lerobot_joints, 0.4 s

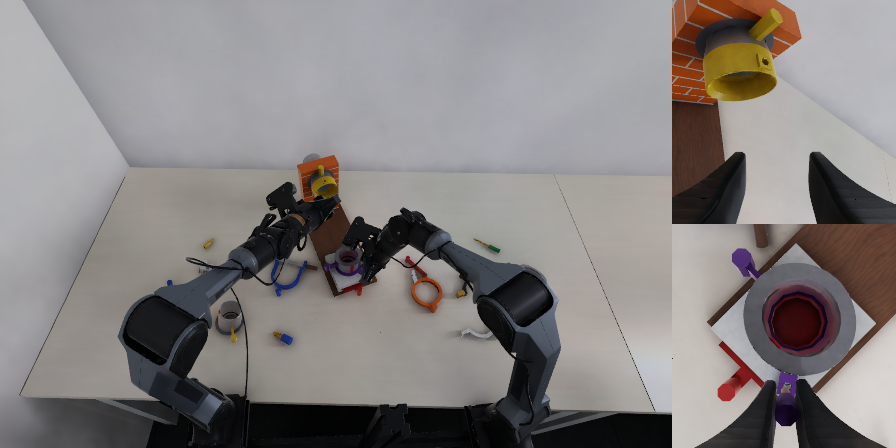R joints 27 110 -80 15 48 -42, 340 -18 99, 14 32 -94, 92 -40 0, 10. L joints -30 93 -58 -14 0 -37, 425 85 218, 78 -39 -50, 8 -73 68, 35. Camera -117 41 929, 57 2 -82, 3 -100 0
{"right_j1.pos": 26.6, "right_j2.pos": 110.5, "right_j3.pos": -80.4, "right_j4.pos": 15.1, "right_j5.pos": 47.9, "right_j6.pos": -41.5, "right_grip.pos": 10, "left_j1.pos": -30.0, "left_j2.pos": 93.0, "left_j3.pos": -58.3, "left_j4.pos": -13.7, "left_j5.pos": 0.1, "left_j6.pos": -37.2, "left_grip.pos": 36}

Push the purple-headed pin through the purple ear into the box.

{"right_j1.pos": 26.9, "right_j2.pos": 111.2, "right_j3.pos": -79.9, "right_j4.pos": 13.7, "right_j5.pos": 46.6, "right_j6.pos": -40.6, "right_grip.pos": 0, "left_j1.pos": -27.2, "left_j2.pos": 91.5, "left_j3.pos": -49.8, "left_j4.pos": 6.1, "left_j5.pos": -13.4, "left_j6.pos": -36.2, "left_grip.pos": 44}
